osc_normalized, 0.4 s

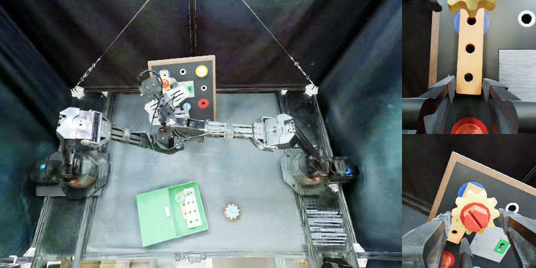R 239 101 307, 95 20 -26, 29 -88 38, 53. L 259 107 213, 99 16 5, 16 -99 0, 30. Camera -286 -20 962, 44 -1 -90, -1 -100 0

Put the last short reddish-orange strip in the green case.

[-0.149, -0.056, 0.041, 0.067, 0.033, 0.004, 0.60, -0.034, -0.010, 0.019, -0.009, 0.005, -0.004, 1.00]
